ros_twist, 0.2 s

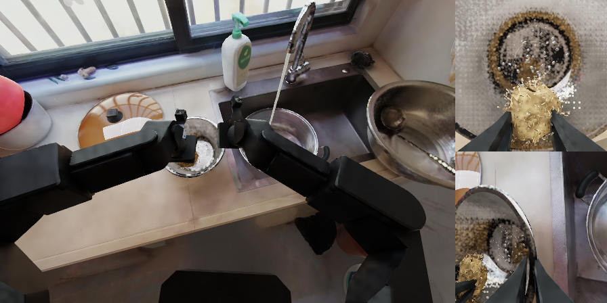R 575 6 282, 38 48 -79, 23 -88 -42, 8. L 511 109 273, 14 -11 -98, -6 -99 10, 38. Camera 247 -35 811, 47 4 -88, 4 -100 -2

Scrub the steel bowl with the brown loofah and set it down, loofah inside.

right_twist: {linear: {x: -0.002, y: -0.002, z: 0.000}, angular: {x: -0.01, y: 0.01, z: 0.02}}
right_gripper: {position: 0.000}
left_twist: {linear: {x: 0.000, y: 0.000, z: 0.000}, angular: {x: 0.00, y: 0.00, z: 0.00}}
left_gripper: {position: 0.020}
